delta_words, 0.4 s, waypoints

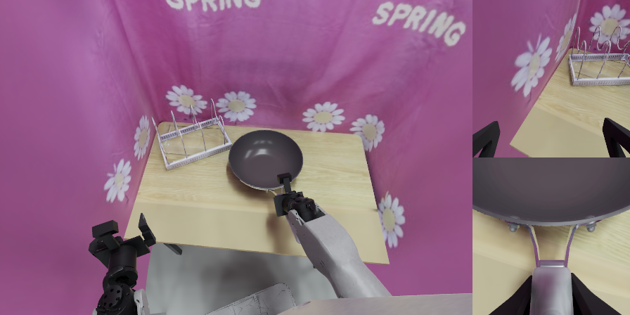R 168 826 327, -11 85 51, 97 -1 23, 30. L -295 615 176, -32 37 87, 94 -1 35, 89. Base. Head -20 58. Camera 946, 0 85 53, 100 0 0

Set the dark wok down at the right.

R left 3 up 7 away 4 tipaway 1 close 30 L tipaway 0 B500500500
